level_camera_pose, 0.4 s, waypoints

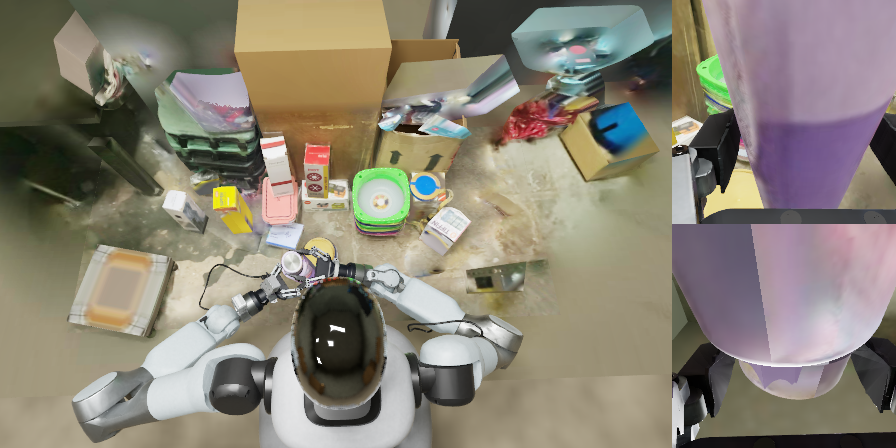R -152 1088 288, -94 -31 11, -13 5 -99, 66. L -119 1210 300, 81 14 57, 58 0 -81, 70. Camera 1609, -2 94 35, 100 2 0
R462772322406469511487505401066 L470803325581514557558500419070

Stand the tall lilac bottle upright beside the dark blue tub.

R461773324408470523475503403025 L470802328572512568569498427029
